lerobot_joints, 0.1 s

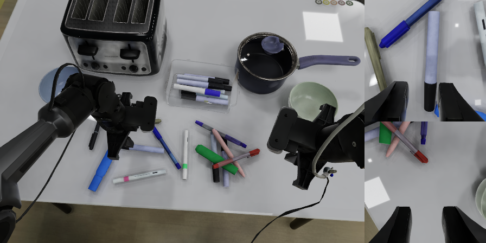R joints 11 79 -70 0 67 -54, 293 -237 183, 24 5 -97, 90 -38 20, 26. L joints -21 116 -87 -7 65 73, 356 122 74, 3 -15 -99, -99 10 -4, 25. Camera 111 -14 692, 42 1 -91, 3 -100 0
{"right_j1.pos": 10.6, "right_j2.pos": 79.0, "right_j3.pos": -70.3, "right_j4.pos": -0.4, "right_j5.pos": 66.6, "right_j6.pos": -53.9, "right_grip.pos": 30, "left_j1.pos": -21.0, "left_j2.pos": 115.7, "left_j3.pos": -86.7, "left_j4.pos": -7.2, "left_j5.pos": 64.9, "left_j6.pos": 73.4, "left_grip.pos": 28}

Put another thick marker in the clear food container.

{"right_j1.pos": 10.6, "right_j2.pos": 79.0, "right_j3.pos": -70.3, "right_j4.pos": -0.4, "right_j5.pos": 66.6, "right_j6.pos": -53.9, "right_grip.pos": 31, "left_j1.pos": -20.8, "left_j2.pos": 116.6, "left_j3.pos": -86.7, "left_j4.pos": -7.5, "left_j5.pos": 66.4, "left_j6.pos": 74.0, "left_grip.pos": 29}
